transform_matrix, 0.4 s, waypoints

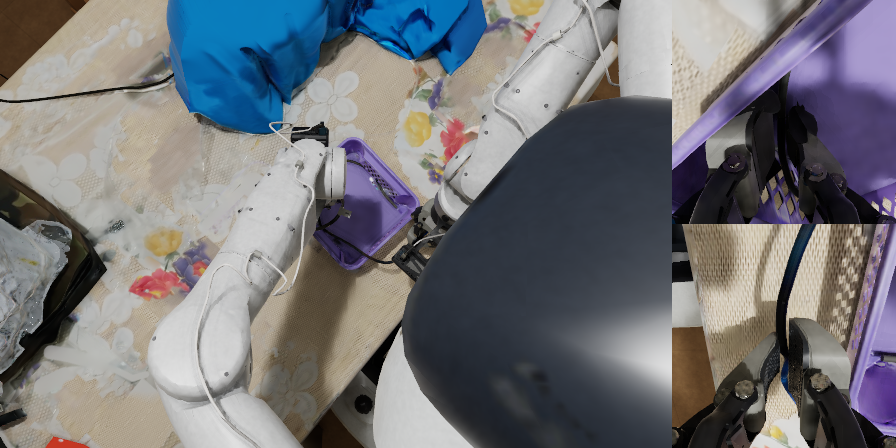R 158 -136 48, 0 35 -94, 100 -3 -1, 5. L 356 -71 16, 2 -3 -100, -77 -64 1, 4. Camera 204 54 962, 10 -12 -99, -76 -65 0
right matrix: 0.030 1.000 0.004 0.158 0.938 -0.029 0.346 -0.136 0.346 -0.006 -0.938 0.048; gripper: 0.005
left matrix: 0.642 -0.767 0.017 0.356 -0.766 -0.642 -0.033 -0.071 0.036 0.008 -0.999 0.016; gripper: 0.004

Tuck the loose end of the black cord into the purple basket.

right matrix: 0.025 1.000 0.007 0.159 0.940 -0.026 0.340 -0.137 0.340 -0.002 -0.940 0.049; gripper: 0.000
left matrix: 0.640 -0.769 0.018 0.356 -0.768 -0.640 -0.031 -0.069 0.035 0.006 -0.999 0.015; gripper: 0.000
